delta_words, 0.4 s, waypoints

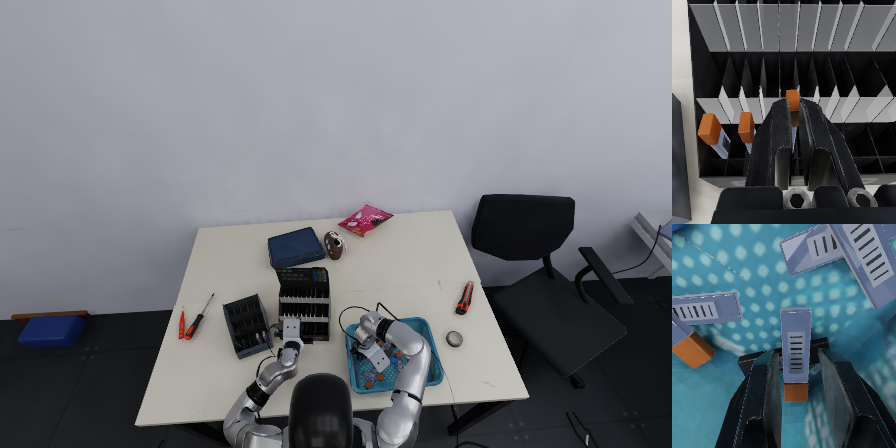R 57 1053 362, 0 100 -1, -75 0 -67, 27. L -159 979 444, 3 36 93, 100 0 -3, 5. Camera 1077, -3 75 66, 100 3 0

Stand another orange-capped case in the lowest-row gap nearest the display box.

R tipaway 0 close 27 L left 2 down 21 near 1 tipleft 1 open 15
